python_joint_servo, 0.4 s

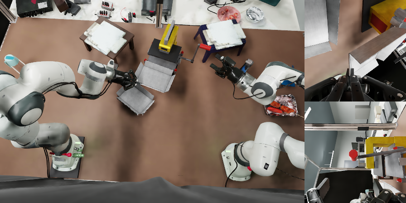R joints -110 49 121 -159 129 152 -88, 449 -297 370, 61 79 0, 0 0 -100, 88. L joints 8 1 -45 -144 -100 137 -7, 365 103 207, 2 -86 -52, 82 -28 50, 3. Camera -145 14 1286, 35 0 -94, 5 -100 2
right.servo_j([-1.917, 0.862, 2.109, -2.777, 2.246, 2.654, -1.541])
right.gripper.move(0.088)
left.servo_j([0.134, 0.009, -0.783, -2.510, -1.738, 2.388, -0.126])
left.gripper.move(0.003)

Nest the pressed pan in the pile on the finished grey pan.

left.servo_j([0.257, -0.033, -0.666, -2.659, -1.432, 2.139, -0.031])
left.gripper.move(0.000)
